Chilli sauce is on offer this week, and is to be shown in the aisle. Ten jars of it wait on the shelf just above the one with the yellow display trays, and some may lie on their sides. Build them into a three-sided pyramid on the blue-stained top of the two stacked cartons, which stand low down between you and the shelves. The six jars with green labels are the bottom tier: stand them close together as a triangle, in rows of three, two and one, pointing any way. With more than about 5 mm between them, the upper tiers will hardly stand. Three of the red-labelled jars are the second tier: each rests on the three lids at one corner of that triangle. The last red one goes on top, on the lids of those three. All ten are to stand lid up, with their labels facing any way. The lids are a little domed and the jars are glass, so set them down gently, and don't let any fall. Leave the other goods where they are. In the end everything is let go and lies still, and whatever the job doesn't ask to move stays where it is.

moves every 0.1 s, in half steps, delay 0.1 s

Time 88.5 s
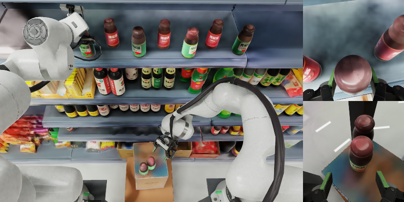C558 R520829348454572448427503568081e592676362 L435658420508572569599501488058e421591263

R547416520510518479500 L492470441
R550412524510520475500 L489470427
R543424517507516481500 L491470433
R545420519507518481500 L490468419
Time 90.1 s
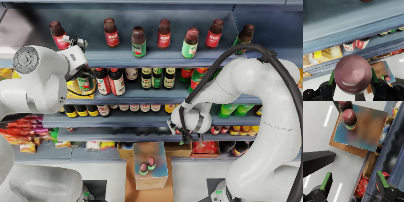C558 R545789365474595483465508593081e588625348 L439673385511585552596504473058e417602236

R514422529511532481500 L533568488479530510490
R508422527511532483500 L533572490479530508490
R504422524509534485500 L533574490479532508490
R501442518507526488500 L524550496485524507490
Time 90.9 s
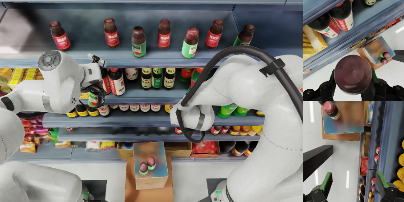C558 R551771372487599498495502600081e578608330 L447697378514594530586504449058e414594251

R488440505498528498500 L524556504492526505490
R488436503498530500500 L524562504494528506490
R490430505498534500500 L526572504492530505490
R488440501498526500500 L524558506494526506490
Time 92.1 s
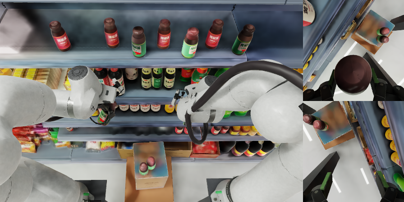C558 R553745376488599507539499592081e583593304 L455730373512599510559501419058e420589284

R508424499500526506500 L519568519496528506490
R514418499502530506500 L516572521498530506490
R522408504502534504500 L515582519498534506490
R532398506504534504500 L513588519498536506490
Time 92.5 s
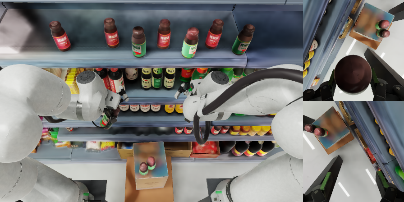C558 R554735376486598510552499585081e590590293 L456742372510599505547500412058e426592297

R537394509506534506500 L511590519498538506490
R541392509508534507500 L513590519498538506490
R532418504506526502500 L513566519500530504490
R534420505506526500500 L511564519500528502490
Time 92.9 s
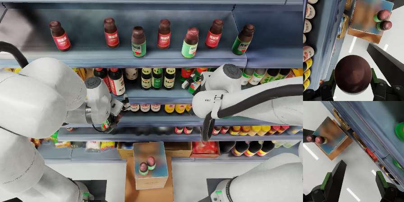C558 R559721378483597516566499575081e597589279 L457755371508600501531499405058e433596310

R538420507506526500500 L507562519502530500490
R543412511508530501500 L503566516502534500490
R539424511506524500500 L503556514500528500490
R543422511508526501500 L503558510500528498490
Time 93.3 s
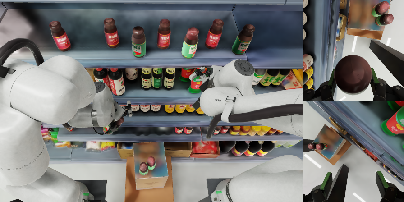C558 R563710379482596522575499566081e601591267 L457764371507600499517498401058e436602320

R547420512508528499500 L507558511500530494490
R555412514510530499500 L507564509501532492490
R547424512508524499500 L505554508500526494490
R551422514510526499500 L508556505501526492490
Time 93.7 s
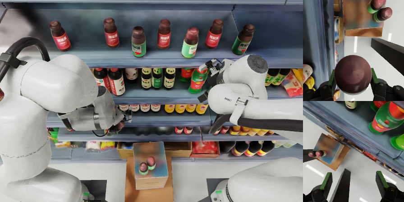C558 R569700381482594530583499555081e602593257 L457773371509600497503497400058e435608330

R553422516510526499500 L512558501499530490490
R559416520512530499500 L518562497499532488490
R553430516508524497500 L514552501499528490490
R555426520510526497500 L518556497497528488490
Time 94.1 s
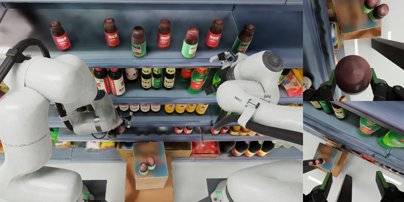C558 R575689383483591538590499544081e602597247 L459781369514599494490495401058e430615338

R556424522510526497500 L523560494495528484490
R564416529512530499500 L529564490495530482490
R554428526510524497500 L523556494497524484490
R558426528512524497500 L527560490495524484490
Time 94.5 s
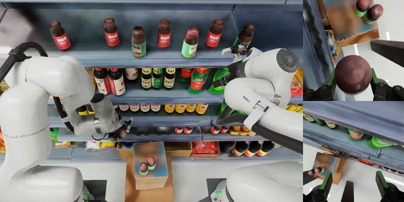C558 R582680386485587547594499533081e600600241 L461790366520597489478493403058e425624346

R560424533514526499500 L535566487495526482490
R565418537516530499500 L544572481494530479490
R556432534514524497500 L535558487493524483490
R557432540516524497500e480498500 L539562483491524481490
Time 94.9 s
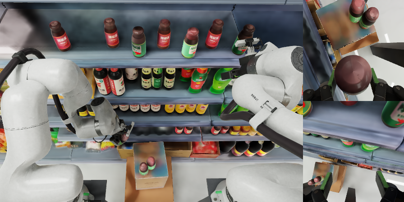C558 R589671389488583555598499522081e597602237 L466799364526595483467493406058e419634353

R561432545520524500500e481496507 L544568479490524479490
R568426551524528502500 L550574472488528475490
R568432559522526502500 L553580466486528473490
R561442565518522499500 L555584464484528473490
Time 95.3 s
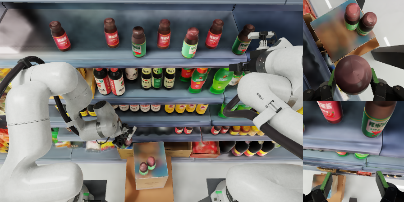C558 R597662393493576565599500511081e596603236 L471808361533591477456493411058e414647357

R555452570516520499500 L557586464484526471490
R541466565510514499500 L546568471488522477490
R531480563504510498500 L548568472488520477490
R522488560500508498500 L551568468488522477490
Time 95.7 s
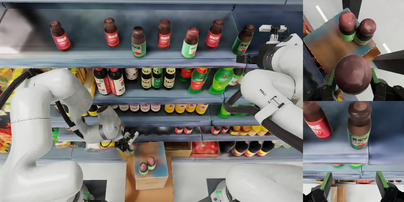C558 R602658398496571571600501504081e595601238 L478819357541586469447494415058e410662360

R518490557500506498500 L555570466486524475490
R514492553500506496500 L546560469488520479490
R513492545 L542556469487518481490
R511490537 L536550471489516483490
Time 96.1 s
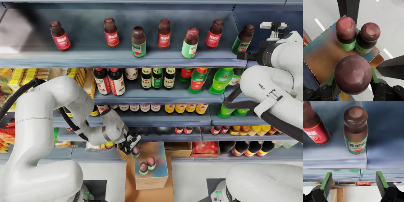C558 R603658402497570571600501503081e595599242 L485828354546580462440497420058e409675360

R510488533 L532542470489516483490
R510488529 L526536472489516485490
R508490525 L522528472491514487490
R507496519 L516522473491512489490
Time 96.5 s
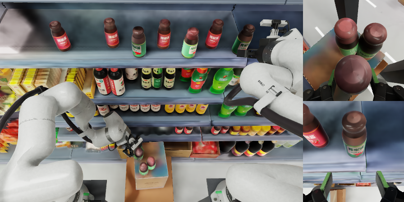C558 R603657404498570571600501502081e594597245 L489834352550576458436499423058e409684360

R503500510 L512516473491512491490
R502500504 L512512473490512493490e510522497
L510512473492512493490e514518497
R500498496 L510512473492512493490
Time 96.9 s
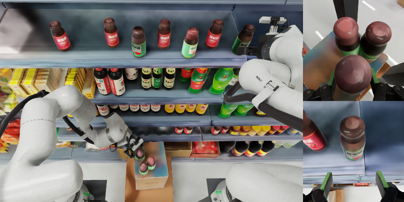C558 R604657407500571571600500501081e593596248 L491837352551574456435500424058e409688359

R500498494 L510510471490512493490
R500498494 L508506471490510495490
R500498494 L506502472492508497490
R500498494 L504500474492508499490
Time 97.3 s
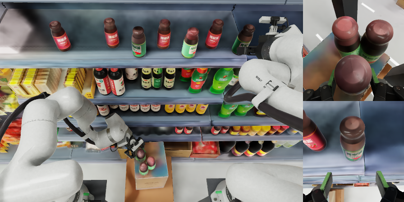C558 R604657407500571571600499501081e593596248 L492839351552572455434501425058e409690358

R500500494 L504498474492508499490
R500500494 L502496474492508499490
R500502494 L502496474492508499490
R500504494 L502496478494506500490
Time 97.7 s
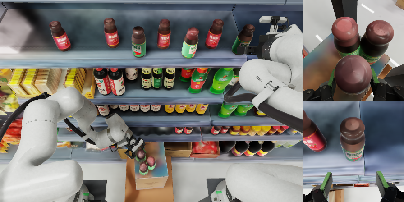C558 R604656407500570571600499501081e593596247 L492839350552571453433500426058e409691358

R500506494 L499498484496506502490
R500506496 L497500492
R500504496 L494502498
L492502499
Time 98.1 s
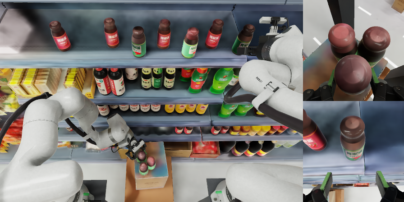C558 R604657406500570571600500501081e593597247 L493838348551570451431499428058e410691358

L490500501
L492500499
L496498500
L498496500
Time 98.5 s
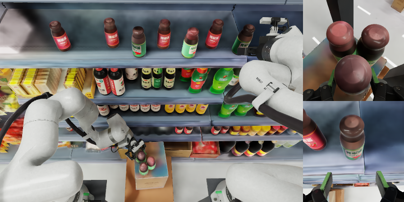C558 R604657406500570571600500501081e593597247 L492839348551571450431499428058e411691358

L500496500
L500496500
L500496500
L500496500
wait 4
R497500510 L503502492
R499500518 L507504488
R497502538 L509508485
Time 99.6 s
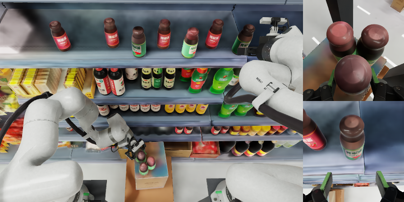C558 R604657406500570571600500501081e593596248 L493839348550571450430499428058e411690359

R498502556 L511510485
R496502580 L511512491
R495504598 L508514495e516506499
R494504604 L506516500e516506499
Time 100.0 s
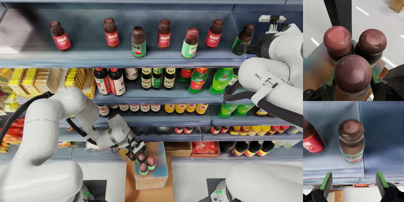C558 R604657411500570571600499501081e594594253 L494838346550570449430498429058e412690359

R494506604 L504518500
R495504588 L504518502
R494502574 L502520502
R494500554 L502520502
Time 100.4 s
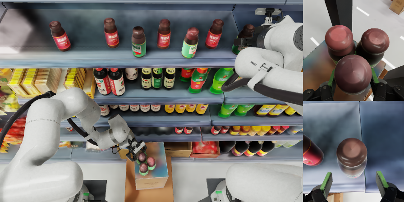C558 R604658421500571570600499501081e594591264 L494839346550570449431497428058e413690359

R493496538 L502520502
R492496525 L502520502
R493494519 L504518502
R493494518 L504518502
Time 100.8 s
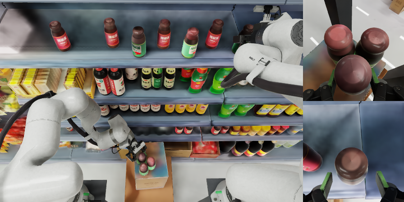C558 R605658424500571570600498501081e595590268 L494839346550570449431496428058e414690359

R493496518 L504518502506498498490
R493498518 L504518502
R495500514 L504516502e508510499
R497500510500500504460 L504512502502498498522e508508499
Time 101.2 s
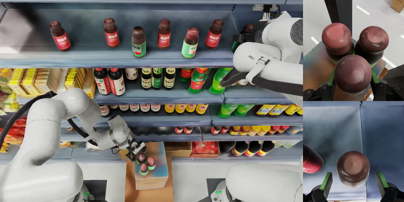C558 R604658425500571571600499502081e595590269 L494841345550571450431498428058e414691359

R500500504500500504460 L504506504502500500522
R500500500500500502463 L502502504500500500522
R500500498500500500472 L500502504500500500514
R498500496500498500481 L498502504500500500506
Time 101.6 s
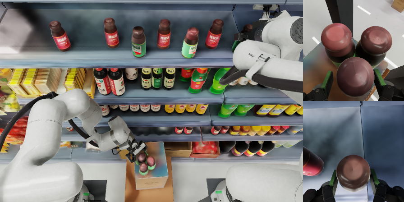C558 R604658426499571571600500501058e595590270 L494841346551571451431499428080e415691359

R500500496500498500483 L498500504
R500500496500498500483
R498500496500498498483
R498500496
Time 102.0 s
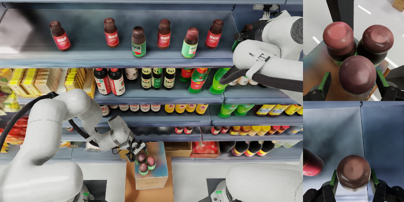C558 R604658426499570571600501501058e595590270 L494841346551571451431499427080e415691359

R500500496
R500500496
R500500496
R500486496 L488496505
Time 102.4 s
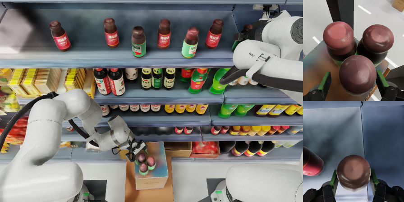C558 R604658426499570571600500502058e595590270 L494841346551571451431499427080e415691359

R500474496 L479490514
R500472496 L460468523502498502500
R500468496 L446446528504496504500
R500468496 L444438520504496504500
R501468488 L439424517505492512500
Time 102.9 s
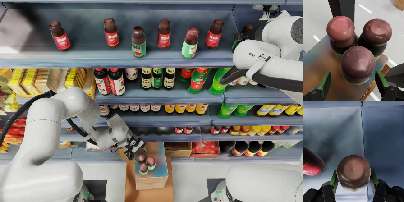C558 R603658426498571571600500502058e595590270 L490838351551572453432499426080e413687359

R501468482 L437416515509488519500
R502466474 L433410517510484525500
R502468474 L443420510508484525500
R503468456 L441416510508484527500
